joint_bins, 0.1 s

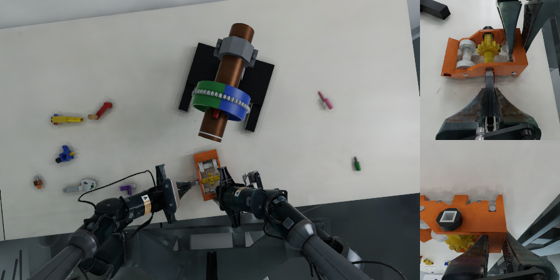R joints 47 100 -38 61 30 72, 145 -22 50, -10 48 -87, -98 -19 1, 18. L joints -30 97 -19 71 -36 -25, 176 70 50, 13 -68 -72, -98 -18 0, 12. Camera 296 -17 696, 2 1 -100, -5 -100 -1

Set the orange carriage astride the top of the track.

128 128 128 128 128 128 0 127 128 128 127 128 128 17
